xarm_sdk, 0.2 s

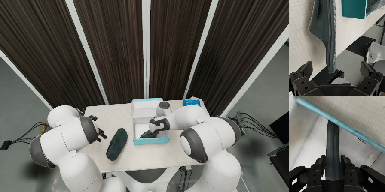R 494 -60 82, 6 5 -100, -82 -57 -8, 29. L 346 352 157, -34 -69 -64, -6 -66 74, 85. Camera -57 22 1117, 65 3 -76, 3 -100 -2
right.set_servo_cartesian([494.4, -59.6, 82.0, -175.4, 0.6, -55.4])
right.set_gripper_position(292)
left.set_servo_cartesian([345.9, 352.0, 157.5, 130.8, 10.4, -17.3])
left.set_gripper_position(849)

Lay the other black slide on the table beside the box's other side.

right.set_servo_cartesian([494.4, -59.6, 82.0, -175.3, 0.5, -55.4])
right.set_gripper_position(0)
left.set_servo_cartesian([346.1, 355.5, 163.0, 130.8, 10.9, -17.5])
left.set_gripper_position(850)
